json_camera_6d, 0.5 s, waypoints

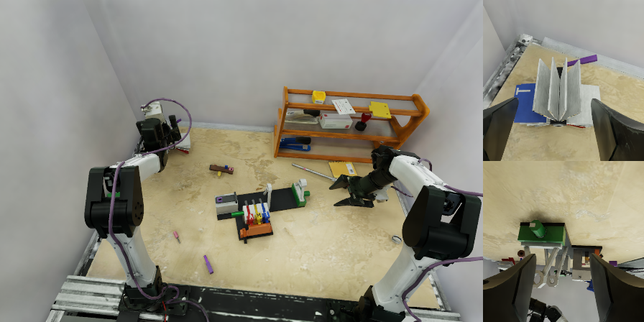R 340 125 834, -38 51 77, 2 84 -55, 60. L -308 -119 922, -21 -60 77, 97 -21 10, 83. Camera 819, 2 -62 -79
{"right": {"position": [0.340, 0.125, 0.834], "rotation": [0.925, 0.189, 0.330, 0.024, 0.836, -0.548], "gripper": 0.060}, "left": {"position": [-0.308, -0.119, 0.922], "rotation": [-0.102, -0.774, -0.624, 0.973, -0.209, 0.100], "gripper": 0.083}}

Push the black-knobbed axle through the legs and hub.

{"right": {"position": [0.385, 0.116, 0.859], "rotation": [0.880, 0.469, -0.074, -0.402, 0.654, -0.641], "gripper": 0.061}, "left": {"position": [-0.308, -0.119, 0.922], "rotation": [-0.102, -0.776, -0.623, 0.973, -0.207, 0.098], "gripper": 0.084}}
